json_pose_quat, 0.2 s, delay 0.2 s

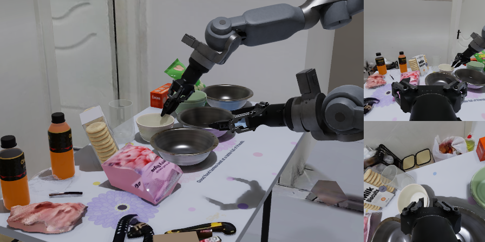R 696 -31 60, 47 32 -82, -8 -91 -40, 22. L 421 216 177, 95 -15 -27, -16 -99 -1, 102. Camera 58 1172 575, 40 -84 -37, -90 -43 0
{"right": {"position": [0.696, -0.031, 0.060], "rotation": [0.187, -0.951, 0.089, -0.231], "gripper": 0.022}, "left": {"position": [0.421, 0.216, 0.177], "rotation": [0.045, 0.793, -0.069, 0.603], "gripper": 0.102}}

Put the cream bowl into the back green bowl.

{"right": {"position": [0.699, -0.028, 0.049], "rotation": [0.184, -0.951, 0.088, -0.230], "gripper": 0.000}}
